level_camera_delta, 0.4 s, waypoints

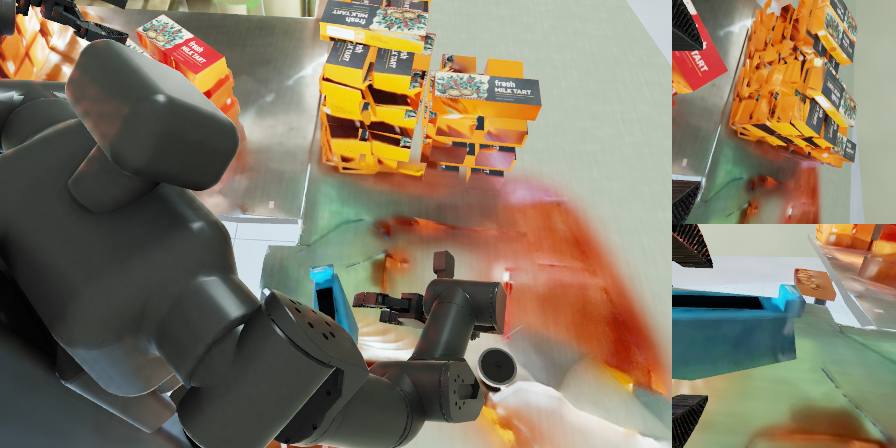R 61 1042 436, -79 55 27, 57 82 2, 105. L -401 626 863, 80 57 19, 22 2 -98, 105. Camera 1115, 0 85 53, 100 0 0

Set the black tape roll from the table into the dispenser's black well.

R621478456496479454500
